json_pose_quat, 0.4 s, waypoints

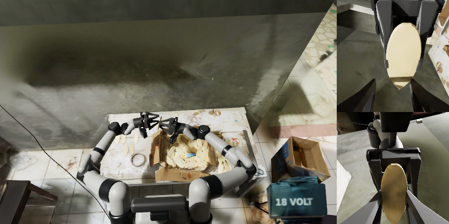R 459 -1 365, 27 96 -1, 20 -4 98, 29. L 495 15 367, 16 -99 3, -22 -6 -97, 43. Camera -128 -41 1332, 57 -1 -82, -4 -100 -2
{"right": {"position": [0.459, -0.001, 0.365], "rotation": [0.023, 0.169, 0.691, 0.702], "gripper": 0.029}, "left": {"position": [0.495, 0.015, 0.367], "rotation": [0.026, 0.133, -0.684, 0.717], "gripper": 0.043}}

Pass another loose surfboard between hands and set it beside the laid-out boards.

{"right": {"position": [0.459, -0.002, 0.365], "gripper": 0.025}, "left": {"position": [0.495, 0.004, 0.363], "rotation": [0.027, 0.131, -0.690, 0.712], "gripper": 0.044}}
